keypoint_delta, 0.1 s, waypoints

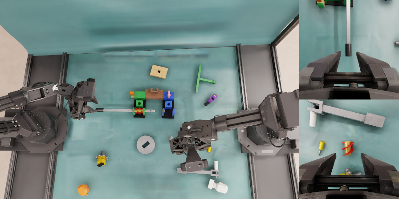R 156 986 74, 20 95 -23, -97 16 -16, 55. L -242 949 249, 52 84 -13, -4 -12 -99, 34. Camera 1039, -1 96 28, 100 1 0

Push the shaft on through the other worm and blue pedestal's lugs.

R500502501499498498508498499 L498504500499501496497503505
